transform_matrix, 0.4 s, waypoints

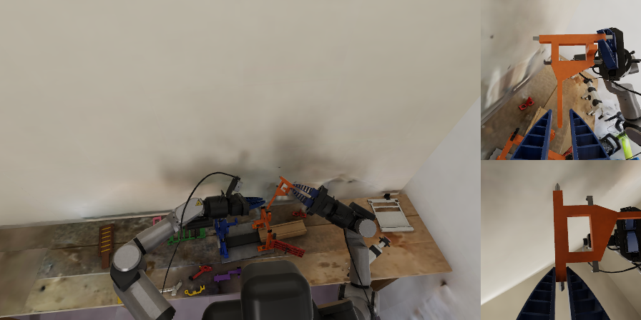R 456 -192 395, 50 81 31, -56 58 -60, 12. L 455 -64 319, 19 -95 -25, -83 -29 48, 20. Camera -65 41 1203, 65 -4 -76, -9 -100 -3
right matrix: 0.660 -0.558 0.503 0.456 -0.129 0.576 0.807 -0.192 -0.740 -0.598 0.308 0.395; gripper: 0.012
left matrix: 0.531 -0.826 0.188 0.455 -0.114 -0.290 -0.950 -0.064 0.839 0.484 -0.248 0.319; gripper: 0.020

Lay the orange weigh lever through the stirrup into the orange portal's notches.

right matrix: 0.660 -0.557 0.503 0.456 -0.129 0.576 0.807 -0.193 -0.740 -0.598 0.308 0.395; gripper: 0.000
left matrix: 0.524 -0.832 0.182 0.459 -0.119 -0.284 -0.952 -0.081 0.843 0.477 -0.248 0.312; gripper: 0.021
